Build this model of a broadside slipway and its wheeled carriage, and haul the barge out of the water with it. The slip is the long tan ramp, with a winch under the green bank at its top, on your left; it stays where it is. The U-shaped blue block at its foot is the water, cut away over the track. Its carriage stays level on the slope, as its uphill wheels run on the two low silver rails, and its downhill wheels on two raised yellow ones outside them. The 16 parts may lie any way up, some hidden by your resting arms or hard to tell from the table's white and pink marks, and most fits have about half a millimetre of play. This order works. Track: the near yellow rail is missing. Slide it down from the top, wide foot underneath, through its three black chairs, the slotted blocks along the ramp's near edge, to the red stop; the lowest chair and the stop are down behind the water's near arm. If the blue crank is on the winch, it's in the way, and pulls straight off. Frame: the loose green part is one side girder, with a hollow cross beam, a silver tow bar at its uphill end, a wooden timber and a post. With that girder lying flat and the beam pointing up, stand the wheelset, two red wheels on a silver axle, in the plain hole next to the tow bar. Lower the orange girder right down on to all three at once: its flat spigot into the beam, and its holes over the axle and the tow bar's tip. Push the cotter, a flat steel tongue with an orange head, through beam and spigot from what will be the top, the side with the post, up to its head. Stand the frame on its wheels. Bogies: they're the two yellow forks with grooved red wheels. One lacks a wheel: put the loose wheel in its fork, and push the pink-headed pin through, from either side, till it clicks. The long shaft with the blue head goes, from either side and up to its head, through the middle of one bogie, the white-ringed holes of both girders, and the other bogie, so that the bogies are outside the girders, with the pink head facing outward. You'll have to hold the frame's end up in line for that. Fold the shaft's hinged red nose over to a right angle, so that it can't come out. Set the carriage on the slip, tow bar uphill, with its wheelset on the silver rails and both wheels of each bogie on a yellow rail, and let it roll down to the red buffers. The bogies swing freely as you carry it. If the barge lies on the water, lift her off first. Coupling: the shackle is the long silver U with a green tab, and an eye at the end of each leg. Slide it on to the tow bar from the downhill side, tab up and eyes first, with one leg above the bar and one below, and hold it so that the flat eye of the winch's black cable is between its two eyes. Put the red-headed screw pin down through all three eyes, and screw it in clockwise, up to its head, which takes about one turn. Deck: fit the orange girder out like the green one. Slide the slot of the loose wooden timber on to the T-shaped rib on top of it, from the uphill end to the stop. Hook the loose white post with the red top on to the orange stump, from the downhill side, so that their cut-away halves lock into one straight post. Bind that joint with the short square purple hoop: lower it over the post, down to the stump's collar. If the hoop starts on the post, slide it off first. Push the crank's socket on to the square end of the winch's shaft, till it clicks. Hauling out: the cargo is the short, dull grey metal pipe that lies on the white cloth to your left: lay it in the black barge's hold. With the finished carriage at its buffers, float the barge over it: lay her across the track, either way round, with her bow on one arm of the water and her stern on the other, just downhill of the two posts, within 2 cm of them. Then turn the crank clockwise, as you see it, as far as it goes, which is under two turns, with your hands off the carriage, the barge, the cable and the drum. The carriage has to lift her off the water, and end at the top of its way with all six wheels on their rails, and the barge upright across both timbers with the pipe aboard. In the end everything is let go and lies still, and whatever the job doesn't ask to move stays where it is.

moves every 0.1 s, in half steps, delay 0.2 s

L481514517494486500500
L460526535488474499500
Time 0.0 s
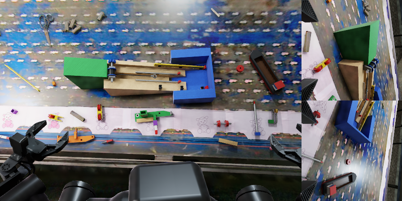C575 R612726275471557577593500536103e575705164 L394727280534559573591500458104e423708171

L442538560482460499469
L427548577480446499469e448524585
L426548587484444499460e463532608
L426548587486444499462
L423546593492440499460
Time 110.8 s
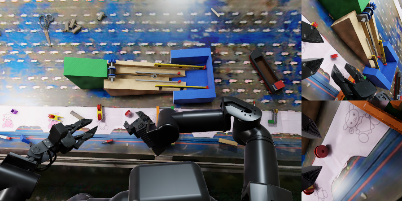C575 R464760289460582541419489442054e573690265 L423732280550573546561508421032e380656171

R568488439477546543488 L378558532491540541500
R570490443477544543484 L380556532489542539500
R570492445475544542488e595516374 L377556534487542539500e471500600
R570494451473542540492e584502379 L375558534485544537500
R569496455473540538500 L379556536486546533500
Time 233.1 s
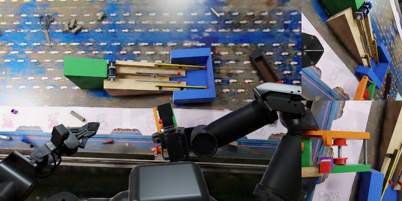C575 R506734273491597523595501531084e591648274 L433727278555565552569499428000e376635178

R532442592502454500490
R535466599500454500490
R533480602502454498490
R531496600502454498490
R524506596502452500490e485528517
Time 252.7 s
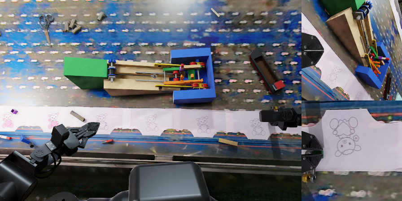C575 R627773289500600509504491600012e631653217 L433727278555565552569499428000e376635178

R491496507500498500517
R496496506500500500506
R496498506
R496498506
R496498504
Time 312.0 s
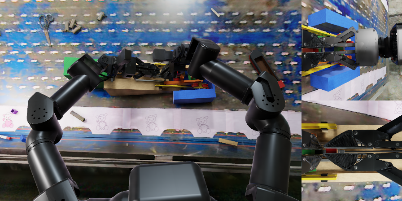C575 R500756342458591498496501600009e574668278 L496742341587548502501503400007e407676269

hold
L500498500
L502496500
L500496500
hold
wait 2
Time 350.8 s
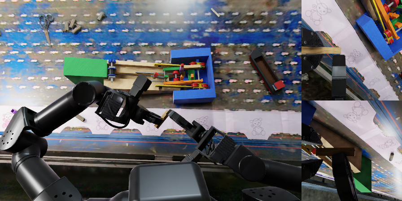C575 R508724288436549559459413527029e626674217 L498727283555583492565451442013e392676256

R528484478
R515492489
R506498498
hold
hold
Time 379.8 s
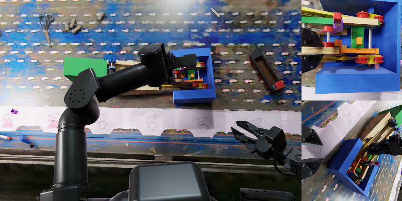C575 R570728276446564555572500570025e624612210 L512754333521598500505499400014e441665283

L502508498
L502506498
L500500500
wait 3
L500500498
L500498496
hold
hold
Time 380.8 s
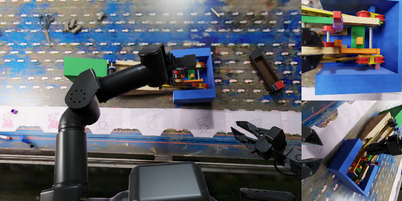C575 R570728276446564555572500570025e624612210 L512755333521598500505499400014e441666283

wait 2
L504498500
L508498501
L510500501
L512500501
L508500501
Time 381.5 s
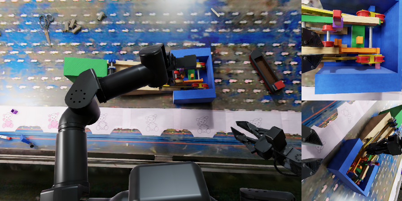C575 R570728276446564555572500570025e624612210 L513755333521598500505499400014e441666283

L508500501
L508500501
L512500499
L512500499
L508500501
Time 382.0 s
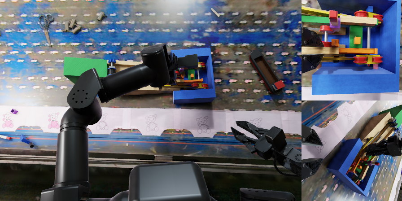C575 R570728276446564555572500570025e624612210 L514755333521598500505499400014e443666283

L508500501
L510500501
L512498501
L512500501
L508500501
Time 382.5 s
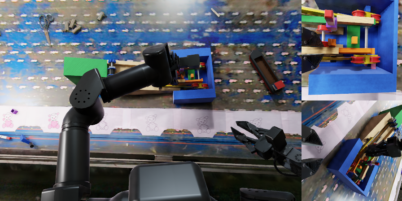C575 R570728276446564555572500570025e624612210 L516755333521598500505499400014e444666283

L506500500
hold
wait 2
L502500500500500500521
L502498500500500500521
L502498500500500500518
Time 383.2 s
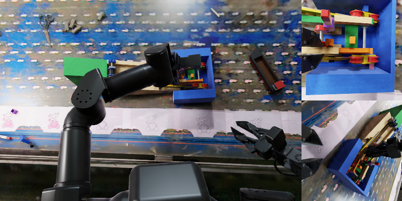C575 R570728276446564555572500570025e624612210 L517755333521598500505499400015e445666283

L500500500500500500507
hold
hold
hold
hold
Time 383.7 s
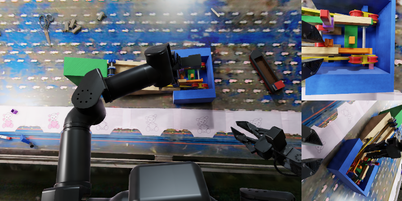C575 R570728276446564555572500570025e624612210 L517755334521598501505499400032e445664283

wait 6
L500468498
L500434498
L504412504
L502412506
L502432504
L502450504
L473474484506496494500
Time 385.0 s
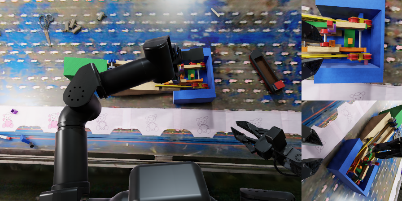C575 R570728276446564555572500570025e624612210 L517738333521598500505499400032e440659284

L448486466513490489500
L410494442515484481500e347578455
L389496424520480475500
L376500413520476471500
L376504409518476471500
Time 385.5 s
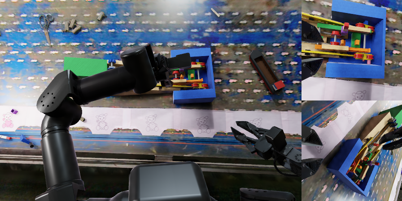C575 R570728276446564555572500570025e624612210 L502731325532593517516512402032e417665274

L374504409516476473500
L372506409514476473500e337478298
L368510409512476475500e344388283
L356514408510474477500
L352520400501472478500
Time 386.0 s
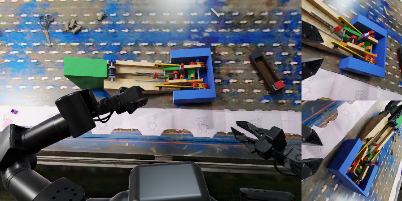C575 R570728276446564555572500570025e624612210 L475727306551575542540522411032e381668238

L345516393498470474500e499222404
L329510384488464471500e529254428
L310502381482458471500e544296441
L327496398479462479500e545350457
L355498418481470487500e538400471
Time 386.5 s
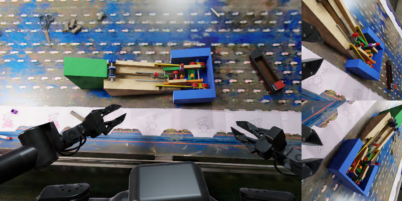C575 R570728276446564555572500570025e624612210 L451727289558563551559510420032e371630213

L421508460488484499500
L481506489496496502500
hold
hold
hold
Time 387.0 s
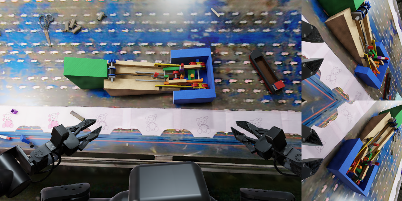C575 R570728276446564555572500570025e625613211 L433727279555565553569500428032e376614208

R479506519496508506500
R457514537489516511500
R422520559481520517495
R403526574475524518495
R386520580471522514489
R393518577469520508491
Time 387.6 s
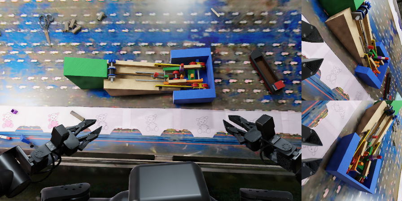C575 R559733287450568554582516555022e628625213 L433727279555565553569500428032e376614208

R426498557483510507493
R448500557488510503492
R457508543484508497493
R417500567478510502500
R406508588468514494491
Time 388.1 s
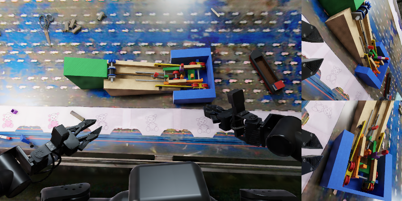C575 R542740298456579543588528539008e626661222 L433727278555565553569500428033e376614208

R383510598464512494493
R393508597467512490500
R406516586469510486500
R417516573471508486500e376490620
R428516563473508486500
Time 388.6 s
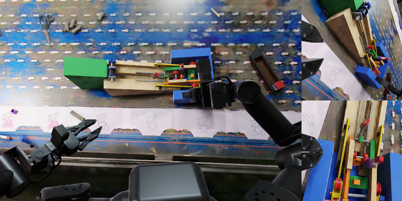C575 R519746318468593520594529518000e599689251 L433727278555565553569500428033e376614208

R436516558477508484500
R440514554479508485500
R453508541483506489500e406438560
R470504532489504491500e429440545
R494502524496504494500
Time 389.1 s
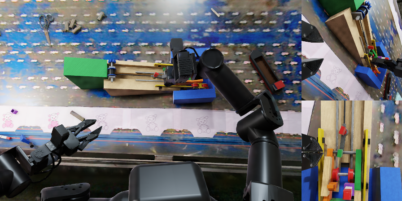C575 R502750330479598500597521506000e572682272 L433727278555565553569500428033e376614208

R497500508
hold
hold
hold
R502510500
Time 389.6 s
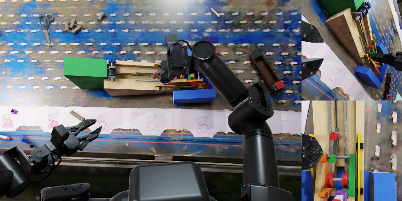C575 R501750333481598499598519504000e565677276 L433727278555565553569500428033e376614208

R504516500
R504522498
R502522496
R502522496e496492504
R504520498e496490506
R518512503
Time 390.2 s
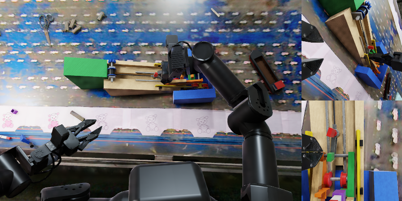C575 R501755332480598499598520504000e565677276 L433727278555565553569500428033e376614208

R524504506
R524502504
R522500501
R524500502
R524500502
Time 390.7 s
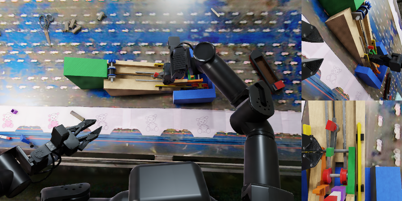C575 R505756333481598499598519504000e567676276 L433727278555565553569500428033e376614208

R516500501
R514500499
R516500499
R522502500e514492501
R522502498e514492501
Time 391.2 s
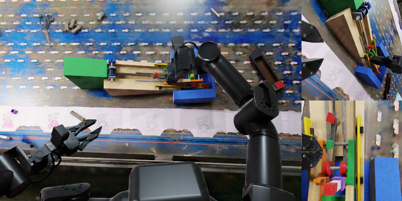C575 R509756333481598499598519504000e570676276 L433727278555565553569500428033e376614208

R526500498
R522500498
R522502494
R523502492
R516502495
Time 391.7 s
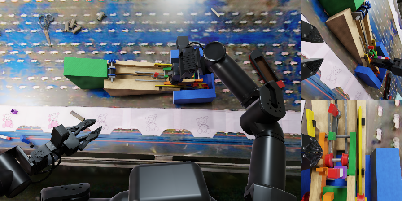C575 R514756332481598499598519504000e574675275 L433727278555565553569500428033e376614208

R516502499
R518502497
R524502498
R522502500
R520502501
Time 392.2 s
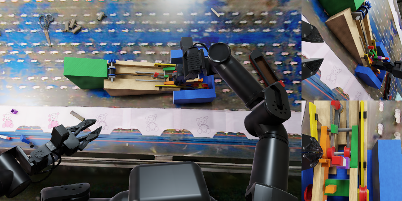C575 R518756332481598499598519504000e577675274 L433727278555565553569500428033e376614208

R520502501
R518500501
R514500501
R510500501
R512500501
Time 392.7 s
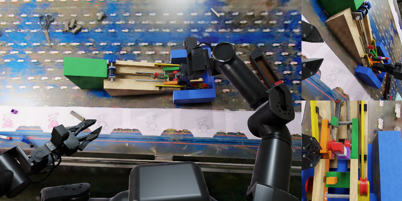C575 R521756332481598499598519504000e580675273 L433727278555565553569500428033e376614208

R516500501
R518502501
R518502503
R520504503
R520504503
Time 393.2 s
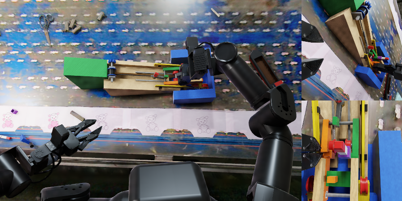C575 R522756331480598499598520505000e580675273 L433727278555565553569500428033e376614208

R520504503
R520504503
R518504503
R518504503
R518504503
R518504503
R518504503
R512492497
R505478490
R507458478
R510444471
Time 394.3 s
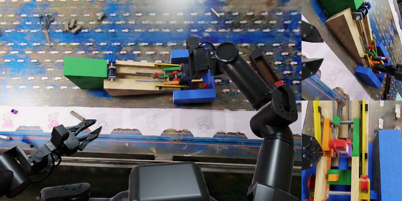C575 R523754331481598499598519504000e583675272 L433727278555565553569500428033e376614208

R516454477
R511468485
R507484490
R504496498e506486502
Re502488504
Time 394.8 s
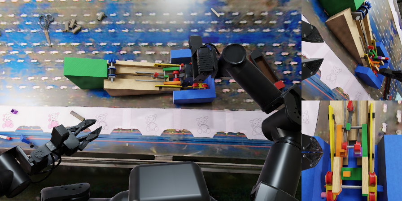C575 R524744326481598499598519504000e590673270 L433727278555565553569500428033e376614208

R506498502
R504498502
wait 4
R523492480512496507500 L468494498509500509500
R543486457523492514500 L436486496521502517500
R573480425539488519500 L390484495532502532500
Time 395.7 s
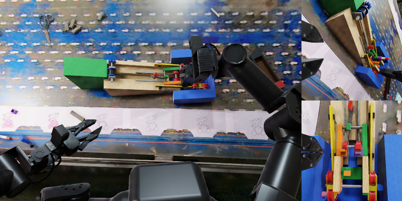C575 R525743325479598502598521506000e597671263 L432726278554564554568503427033e376613207

R583474403551484523500 L362482495539500541500
R596472390555480520500 L348486492541498547500
R596474384555480516500 L350492492539498549500
R594478382552478508500 L352496492531496552496
R558496410526484500500 L412498498516496531500
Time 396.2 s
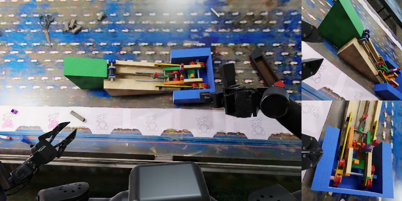C575 R545734307458580542590530533000e625660229 L400723276533559574557550435033e378610200

R554504415520486499500 L414498496514494533500
R536492448522486501500 L442498498510498523500
R564498414521478491500 L412504492502496534500e506488504
R575480407535464486500 L380510492497494550500
R580492409523472482500e470410472 L356518488484496557500
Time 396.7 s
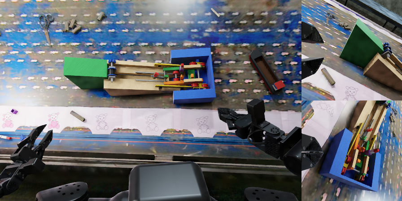C575 R558729290449566555581516557000e630630204 L377723275512557581540572443030e379610197

R563500432511482485500e476438492 L362522491474498552500
R529502464503490492500 L364528493465500548500
R513506485 L366536491459502543500
L370548493455506541500
L376562492451508537500
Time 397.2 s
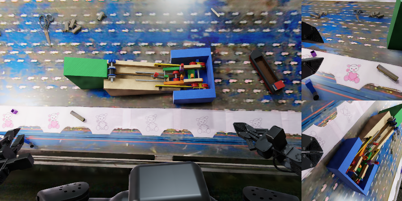C575 R571727277447564555572500569000e626616199 L341731271480574564508566426029e379609203

L388580494450508533500
L396594495448508531500
L420614497448510527500
L432626497448512525500
L462610495459508515500
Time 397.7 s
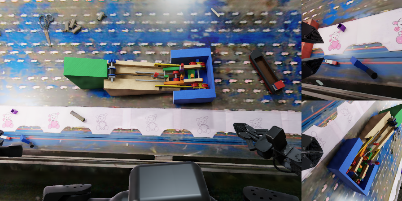C575 R571727277447564555572500569000e625616199 L311750268457586527486524404029e373623215

L482586497471504510500
L496546500488502503500
L506520502
hold
hold
